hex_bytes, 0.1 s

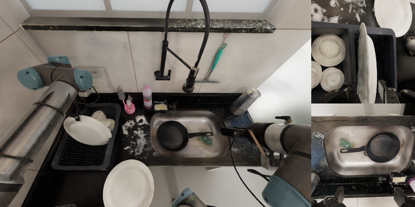R 320 452 181, -2 88 47, -100 -3 1, 88. L -420 589 311, -3 91 -42, -5 -42 -91, 40. Camera 866, 1 82 57, 100 -1 0

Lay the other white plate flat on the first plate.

8008008008008008000008008008008008008008BB
